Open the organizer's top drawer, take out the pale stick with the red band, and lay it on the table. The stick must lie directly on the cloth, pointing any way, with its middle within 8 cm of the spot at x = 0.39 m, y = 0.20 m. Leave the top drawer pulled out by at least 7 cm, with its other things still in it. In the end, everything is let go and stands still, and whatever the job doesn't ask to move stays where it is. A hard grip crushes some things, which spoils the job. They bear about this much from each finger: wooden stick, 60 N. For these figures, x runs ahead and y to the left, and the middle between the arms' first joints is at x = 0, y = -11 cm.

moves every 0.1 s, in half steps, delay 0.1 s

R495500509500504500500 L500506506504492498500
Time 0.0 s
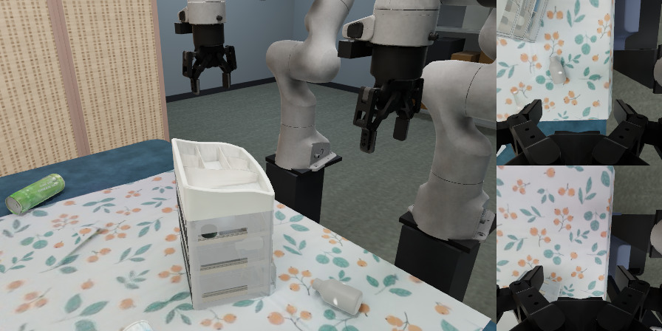C524 R475556491502600500575499566085e564471568 L556557399500600499578500563085e647472474

R488500519500508500500 L499512510508484497500
R474500541500514500500 L500530521518464495500
R466500556500520500500 L497540530526448492500
R464500561500524500500 L498548538532438488500
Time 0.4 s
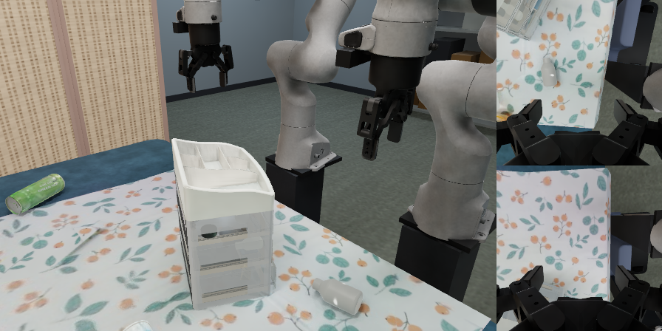C524 R472556496502600500580499559085e565472568 L556562402502600509563492577085e644470473

R466500561500524500500 L494546543535432485500
R469500561500524500500 L492542544535430483500
R468500565500524500500 L492538544534430480500
R472500567501522501500 L490532544534434477500
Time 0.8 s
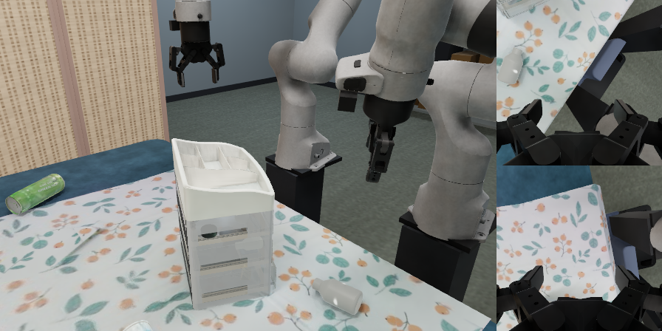C524 R464556509502600499590499543085e567472566 L556571412502593536514465592085e635467467

R475500566503522500500 L487530545535434473500
R479500565500524500500 L482526541535436470500
R479500568500524500500 L479522538537438468500
R482500567500522500500 L478516537538438467500
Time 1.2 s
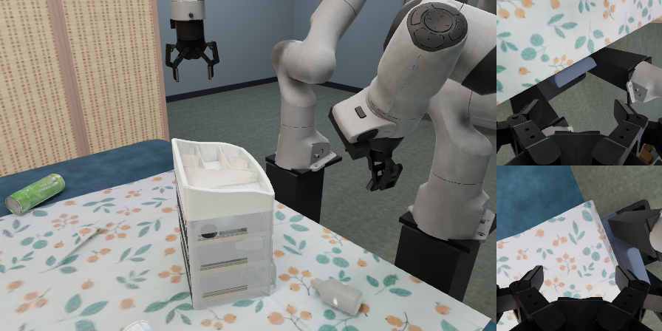C524 R459557524502600499597499526085e569472564 L553578421496581559460445573085e626464459

R484500566500522500500 L476514535538438467500
R487500547500516500500 L475512531539442463500
R490498532501510499500 L475510528542444462500
R496500510 L470508521543446461500
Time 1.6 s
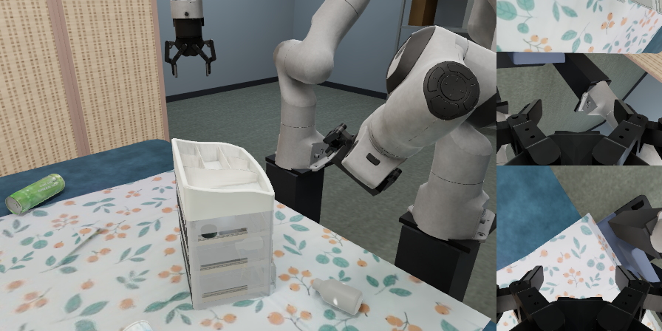C524 R456556536501600499599499512085e571472563 L548581430483561578417449522085e618464449

R497500506 L468504520545448459500
L467500516546450458500
L464500510546450458500
L465500503549454458500
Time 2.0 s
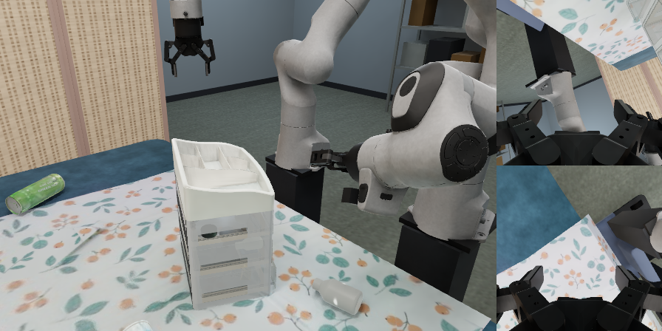C524 R456556536502600499599498511085e570472562 L542581433469543585406476478085e611465441

L465500503553456459500
L463500493553458459500
L463500488555460460500
L464498483557462460500
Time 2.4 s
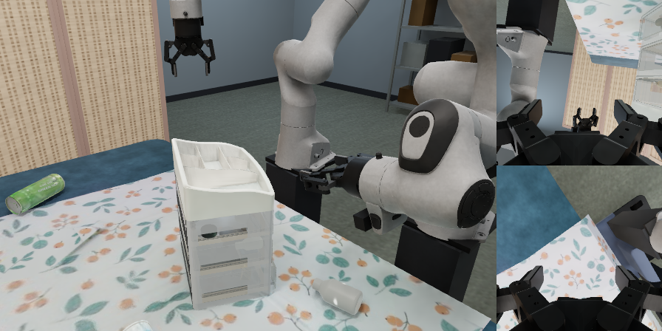C524 R455556536502600499599498511085e570472562 L534581432449519584421527445085e605468430

L464502481559464462500
L465504474560466463500
L464502468563468463500
L468506461566470465500
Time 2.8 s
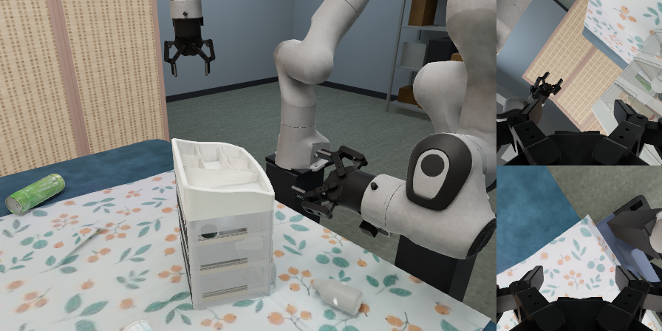C524 R455556536502600499599498511085e570472562 L527582427431500572451573452085e600473420

L471508458566470468500
L477512457561474474500
L480510460555476477500
L486506471539484484500
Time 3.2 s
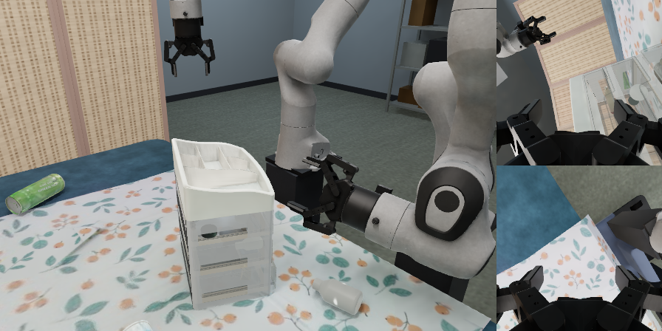C524 R455556536502600499599498511085e570472562 L521584419417487554476596486085e596477412

L491504483524490492500
L495500493511496497500
L498502496
hold
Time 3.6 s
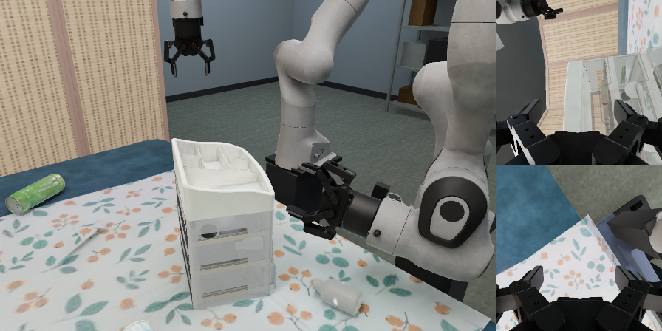C524 R455556536502600499599498511085e570472562 L520584416414485548480598495085e595479410

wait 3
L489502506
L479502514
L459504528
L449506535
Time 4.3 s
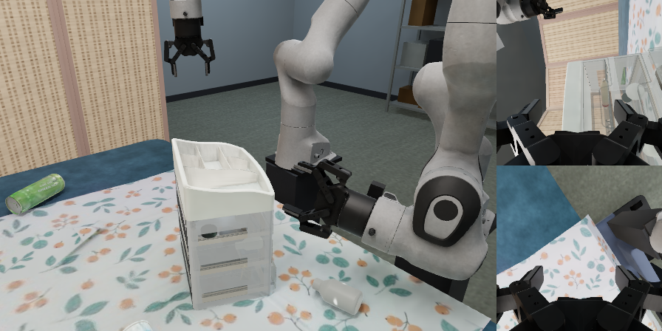C524 R455556536502600499599498511085e570472562 L518584418414485549480598495085e594479411

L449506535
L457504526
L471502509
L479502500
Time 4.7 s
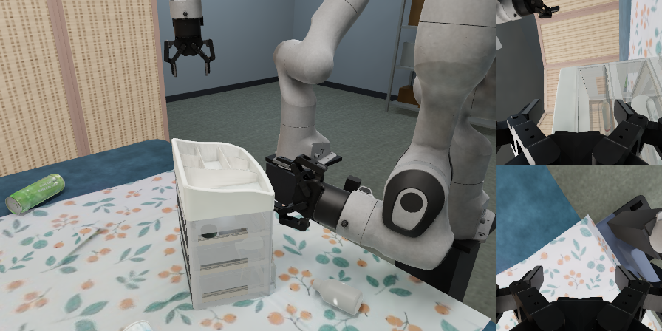C524 R455556536502600499599498511085e570472562 L508585425414485549480598495085e590480413

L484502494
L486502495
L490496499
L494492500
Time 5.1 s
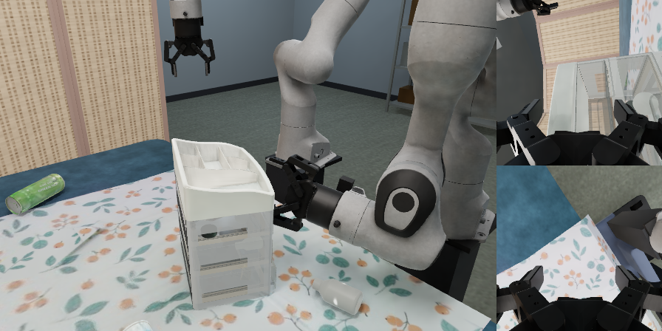C524 R455556536502600499599498511085e570472562 L505585424414485549480598495085e589480413

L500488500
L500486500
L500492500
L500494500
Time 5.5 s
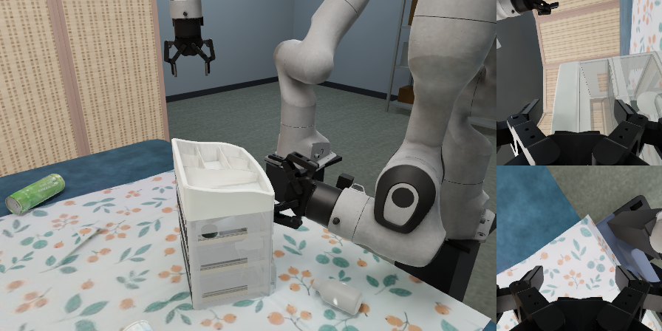C524 R455556536502600499599498511085e570472562 L505584424414486549481598494085e590479414

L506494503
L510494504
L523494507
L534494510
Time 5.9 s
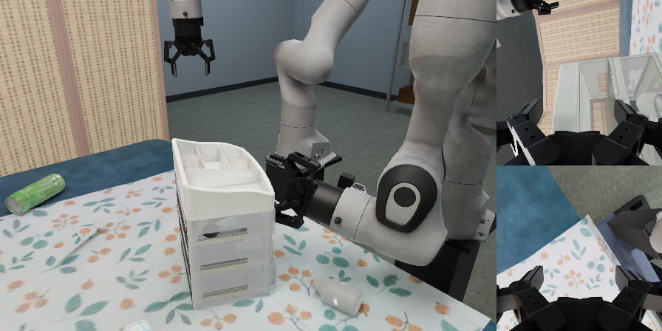C524 R455556536502600499599498511085e570472562 L506584424414486548481598494085e590478414

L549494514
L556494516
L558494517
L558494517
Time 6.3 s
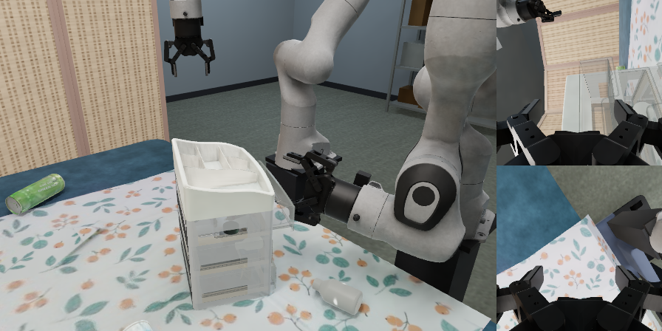C524 R455556536502600499599498511085e570472562 L516584427414486548481598494085e594477415

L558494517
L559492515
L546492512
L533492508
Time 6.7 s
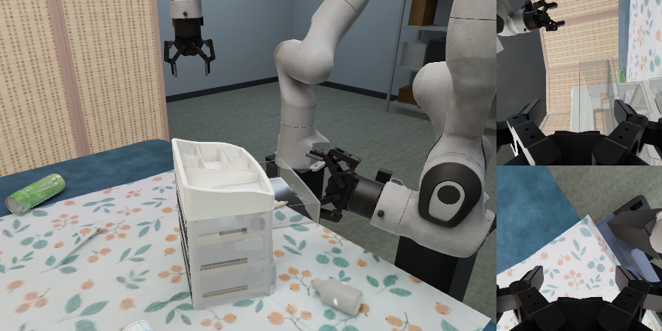C524 R455556536502600499599498511085e570472562 L527584430414486548481598494085e598475415

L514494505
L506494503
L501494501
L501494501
